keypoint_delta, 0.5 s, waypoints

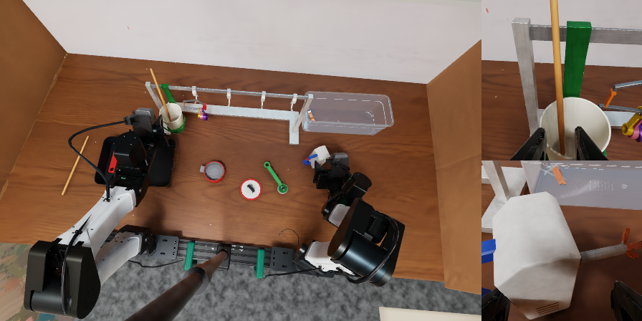R 310 808 284, -4 48 88, 100 -1 5, 64. L -250 663 379, 9 24 97, 100 -5 -8, 18. Camera 871, 1 94 34, 100 -1 0

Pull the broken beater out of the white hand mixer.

R521515511449467486443465526 L500500500496500501505499500
